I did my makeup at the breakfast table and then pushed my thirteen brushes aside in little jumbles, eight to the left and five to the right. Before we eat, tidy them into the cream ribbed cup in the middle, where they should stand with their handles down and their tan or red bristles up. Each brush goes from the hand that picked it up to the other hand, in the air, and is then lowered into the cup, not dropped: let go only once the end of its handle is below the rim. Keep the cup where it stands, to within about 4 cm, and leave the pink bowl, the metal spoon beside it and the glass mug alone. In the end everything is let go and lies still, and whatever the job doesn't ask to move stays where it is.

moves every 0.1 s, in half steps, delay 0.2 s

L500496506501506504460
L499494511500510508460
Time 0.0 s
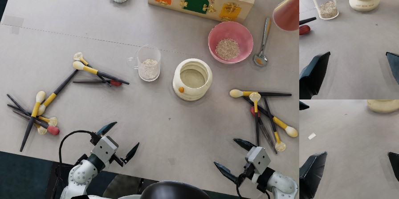C575 R547718271428538558567513573082e568690202 L481719285563532571574503433083e443691212

L492488525501520518470
L491482534503528524489
L485480544502534529500
L483482544499532527500
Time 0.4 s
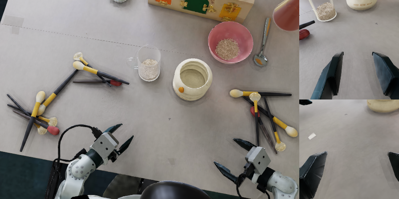C575 R547718271428538558567513573082e568690202 L480717288567537564565510425040e439690218

L478484548498532530500
L474486549498530530500
L471486554498530530500
L470486556500530529500
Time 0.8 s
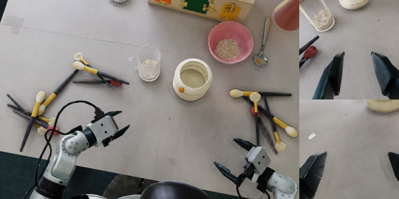C575 R547718271428538558567513573082e568690202 L479714296573549547543520412040e432687233

L468486557500532531500
L467486555502532531500
L465488555503530532500
L463488554503530532500
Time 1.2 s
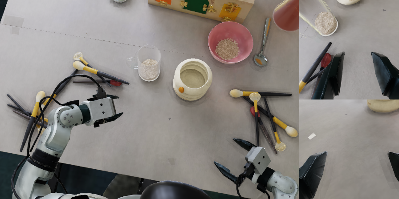C575 R547718271428538558567513573082e568690202 L475711306572562531519526405040e431682249

L462488552503530534500
L463490547503528534500
L470494533503518526500
L471492529504516524500
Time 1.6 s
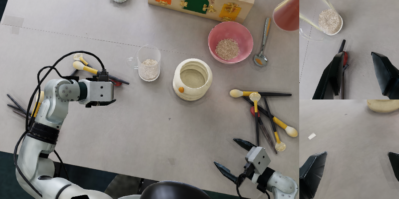C575 R547718271428538558567513573082e568690202 L471709315564575517492528404040e434676262

L476488527506516521500
L480482533507516519500
L484486525504510513500e511470526
L485486521504508513500e508468523
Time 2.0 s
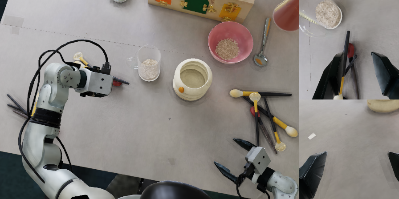C575 R547718271428538558567513573082e568690202 L469708318556582511478527407040e438673268

L488484518505508511500
L489482522507510511500
L486480525508510512500
L489484520507506509500
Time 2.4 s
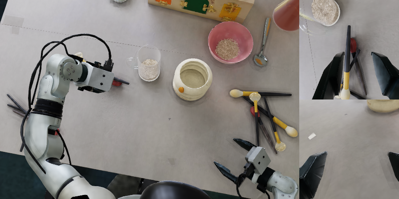C575 R547718271428538558567513573082e568690202 L467707320550586508469526409040e440670272

L490486515504504507500
L492484515505502505500e505476509
L496480516507500502500e502476508
L499482511
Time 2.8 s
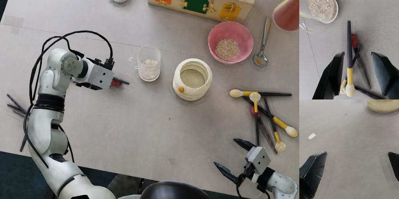C575 R547718271428538558567513573082e568690202 L466707322545589506463525410040e442669274

L501484510505498496500
L499480513505498496500
L498480515505496496500
L499484511505496496500
